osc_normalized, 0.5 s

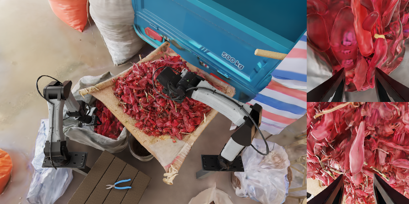R 282 -129 703, 52 2 -86, -46 -84 -30, 45. L 308 352 224, 10 -45 -89, -10 -89 44, 47. Camera -193 -25 1428, 50 -1 -87, 2 -100 3

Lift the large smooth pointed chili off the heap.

[-0.001, 0.002, -0.004, 0.005, -0.004, -0.002, 0.07, -0.005, -0.001, 0.001, 0.000, 0.003, 0.004, 0.02]
